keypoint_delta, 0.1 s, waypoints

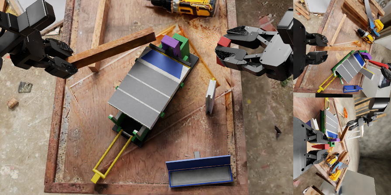R 64 686 362, -75 42 51, 56 0 83, 22. L -316 715 359, 38 92 12, 31 0 -95, 19. Camera 849, -16 93 33, 99 17 0

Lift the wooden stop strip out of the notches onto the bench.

R500500500509500514491500487 L525506498490500544484500512
